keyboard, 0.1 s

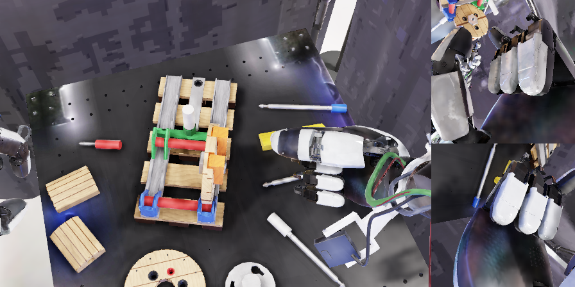R 78 531 302, -83 -26 49, -6 -84 -54, 28, tips 33 96 71, 33 43 77, 25 75 6, 39 75 -6, 52 74 -22. L -216 515 234, 62 76 19, 4 -28 96, 22, tips 23 -92 68, 22 -43 70, 23 -72 9, 39 -70 -3, 56 -67 -12. Camera 698, 0 87 49, 100 0 0

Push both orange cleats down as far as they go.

R> a3 f1 i3 q2 l3 x3 L> z6
